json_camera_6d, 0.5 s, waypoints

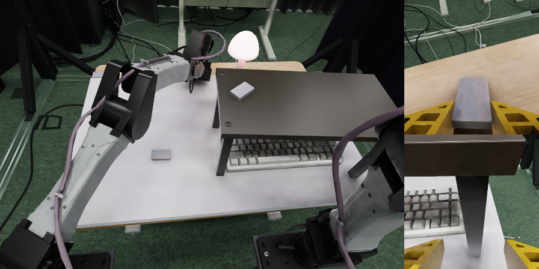R 410 68 529, -4 -48 88, 100 3 6, 50. L -12 -234 868, 9 -24 97, 98 17 -5, 27. Camera 558, 6 -60 -79
{"right": {"position": [0.410, 0.068, 0.529], "rotation": [0.052, -0.879, -0.474, 0.998, 0.027, 0.059], "gripper": 0.050}, "left": {"position": [-0.012, -0.234, 0.868], "rotation": [0.154, -0.956, -0.251, 0.984, 0.172, -0.051], "gripper": 0.027}}

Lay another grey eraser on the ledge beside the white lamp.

{"right": {"position": [0.410, 0.068, 0.529], "rotation": [0.052, -0.879, -0.474, 0.998, 0.027, 0.060], "gripper": 0.050}, "left": {"position": [-0.011, -0.237, 0.866], "rotation": [0.155, -0.954, -0.258, 0.983, 0.175, -0.057], "gripper": 0.041}}
